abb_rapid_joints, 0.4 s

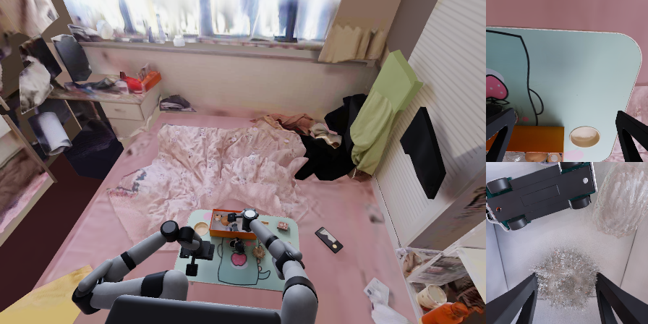R joints -39 1 -47 -60 -46 36 -71, 557 -27 31, 9 1 -100, 100 3 9, 50. L joints -11 76 -14 -141 -27 -48 -87, 315 177 163, 3 1 -100, 0 100 1, 89. Camera -122 -30 1197, 71 4 -71, 7 -100 2
T_ROB_R: MoveAbsJ [-38.6,0.8,-46.8,-59.6,-45.6,35.7,-70.7], vmax, fine, tool0;
T_ROB_R: g_MoveTo 49.6;
T_ROB_L: MoveAbsJ [-10.5,75.8,-13.7,-141.3,-27.3,-47.9,-87.2], vmax, fine, tool0;
T_ROB_L: g_MoveTo 89.0;

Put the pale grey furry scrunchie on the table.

T_ROB_R: MoveAbsJ [-39.0,3.8,-47.9,-65.1,-45.2,38.6,-71.3], vmax, fine, tool0;
T_ROB_R: g_MoveTo 62.0;
T_ROB_L: MoveAbsJ [-10.5,75.7,-13.9,-141.7,-27.3,-47.5,-87.4], vmax, fine, tool0;
